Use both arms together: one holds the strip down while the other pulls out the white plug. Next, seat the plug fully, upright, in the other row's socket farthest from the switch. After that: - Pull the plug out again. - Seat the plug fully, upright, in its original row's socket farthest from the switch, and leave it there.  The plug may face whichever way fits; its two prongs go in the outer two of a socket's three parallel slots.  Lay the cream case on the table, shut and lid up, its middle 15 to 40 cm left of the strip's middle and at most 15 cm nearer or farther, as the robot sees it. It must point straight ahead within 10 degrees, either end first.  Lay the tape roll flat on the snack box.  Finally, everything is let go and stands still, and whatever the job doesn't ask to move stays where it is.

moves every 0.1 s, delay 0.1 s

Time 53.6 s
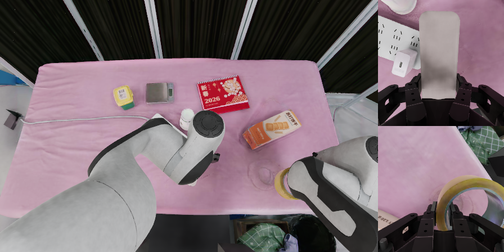C569 R595686276499600501438501421018e560552191 L506692292496600499594503467049e450558218

R500504534 L468500498500495496490
R500509537498502500490 L465499499500495496490
R500511540498502500490 L463498499501495496490
R500512544498502501490 L459498499501494496490
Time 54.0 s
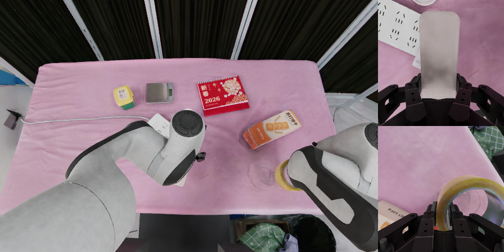C569 R596684284501600502439502421018e560552195 L493692292496600499597503474049e446556216

R498512539498503501490 L467498498501496496490
R498512540498503501490 L465498498501495496490
R498512541498503501490 L464498499501495496490
R497511545498503502490 L459499500501494496490
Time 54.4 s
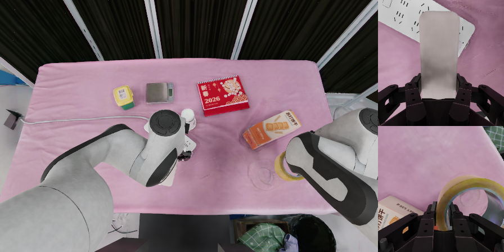C569 R596684293501600501439502421018e561553203 L481693292497600498598503481049e441555213

R497511539498503502490 L467499500501496496490
R497511540499503502490 L465498500502496496490
R497512542499503501490 L463498500502495497490
R497512544499503501490 L459498500502494497490
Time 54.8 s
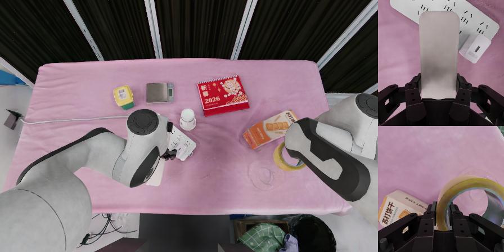C569 R597684301501600501439501421018e562555209 L470693292497600498599502487049e437554212

R496512539499503501490 L466498500502496497490
R496512540499503502490 L464498501502496497490
R496512542499503502490 L462499501502496498490
R497512545499502502490 L457500502502495498490
